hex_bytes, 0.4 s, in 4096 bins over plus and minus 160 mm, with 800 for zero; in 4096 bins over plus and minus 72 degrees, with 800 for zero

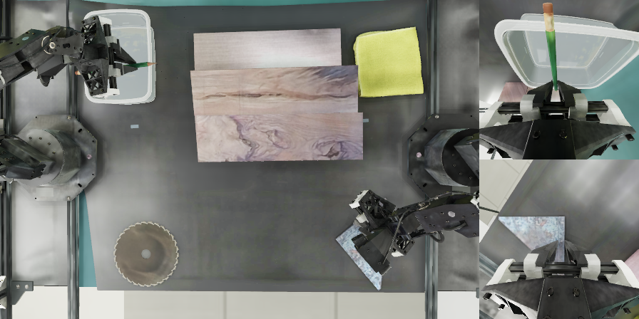R 270 841 -162, -30 92 -26, -65 0 76, 15. L -253 766 202, 40 91 6, -10 -2 99, 8. Camera 857, -2 100 -1, 100 2 0

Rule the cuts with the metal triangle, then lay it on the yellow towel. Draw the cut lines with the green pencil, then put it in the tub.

84F808739805804802FFF7B57FB74A7FC80A820FFF
